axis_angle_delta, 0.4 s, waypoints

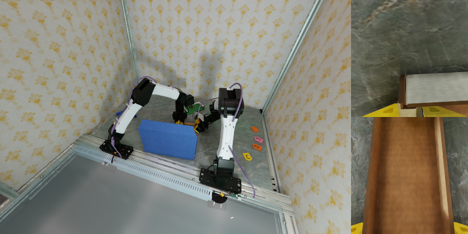R 344 -109 14, -9 70 -71, 99 12 -1, 53. L 331 5 17, -3 -5 -100, 13 -99 4, 12. Camera -395 -209 710, 73 25 -64, 32 -95 0

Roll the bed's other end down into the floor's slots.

right gripper: 4.3
left position: 0.0 0.0 0.0; rotation: 0.89 -0.43 0.17 3.3; gripper: 1.1
